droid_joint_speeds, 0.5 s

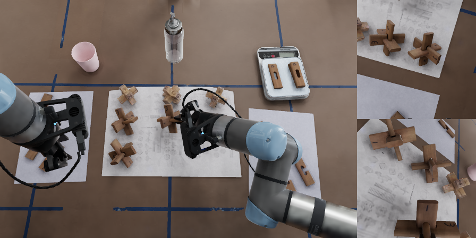R joints 23 -63 84 -27 88 -34, 447 -32 78, 41 59 -70, 78 18 61, 10. L joints -32 -110 -126 -75 -111 7, 333 240 194, -1 0 -100, -96 -28 1, 46. Camera 182 -25 809, 34 -1 -94, 0 -100 1

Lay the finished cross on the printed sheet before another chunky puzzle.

[0.00, 0.00, -0.01, 0.01, 0.02, 0.00, 1.00, 0.05, 0.41, 0.32, -0.73, 0.02, -1.02, 0.47]
